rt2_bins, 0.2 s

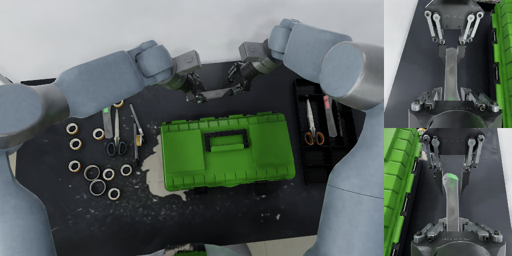R 551 -162 66, -4 47 -88, 100 9 0, 24. L 545 -102 71, 4 -47 -88, -100 -9 0, 37. Camera 145 -18 1014, 30 -3 -95, -11 -99 0

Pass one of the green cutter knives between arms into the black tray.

0 128 128 128 128 128 128 255 127 129 130 128 128 128 164
